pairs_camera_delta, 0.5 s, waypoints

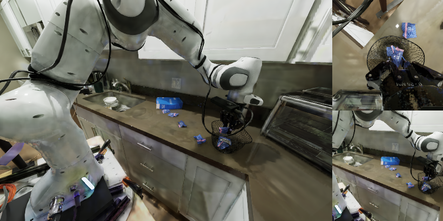R 324 105 558, -4 91 40, -26 -40 88, 29. Camera 448, 1 -89 -45

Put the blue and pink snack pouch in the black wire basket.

position x=+17 y=+21 z=+19 rotation rx=+1.8 ry=-0.6 rz=-1.6 grip=+33
